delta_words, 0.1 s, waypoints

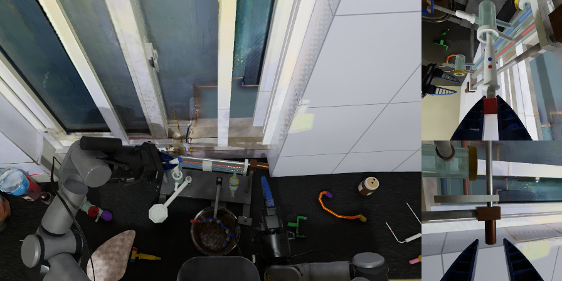R 157 1035 381, -15 -25 96, -4 -97 -26, 31. L -128 950 411, 66 70 29, -39 -2 92, 13. Camera 1316, -1 89 45, 100 2 0

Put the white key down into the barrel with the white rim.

R right 0 cw 1 tipleft 1 open 1 L left 1 down 34 near 2 tipnear 1 close 13
